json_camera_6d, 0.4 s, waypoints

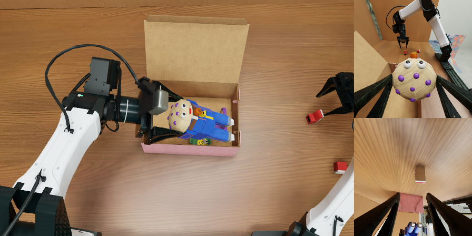R 403 -37 888, -49 37 79, 25 93 -28, 50. L 2 -4 726, 96 12 26, -1 92 -39, 77. Camera 902, 0 -35 -94
{"right": {"position": [0.403, -0.037, 0.888], "rotation": [0.834, -0.061, 0.549, 0.251, 0.927, -0.278], "gripper": 0.050}, "left": {"position": [0.002, -0.004, 0.726], "rotation": [0.286, -0.368, -0.885, -0.011, 0.922, -0.387], "gripper": 0.077}}

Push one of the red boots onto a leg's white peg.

{"right": {"position": [0.423, -0.031, 0.900], "rotation": [0.846, 0.009, 0.533, 0.207, 0.916, -0.345], "gripper": 0.050}, "left": {"position": [0.001, -0.004, 0.726], "rotation": [0.285, -0.362, -0.887, -0.012, 0.924, -0.381], "gripper": 0.036}}
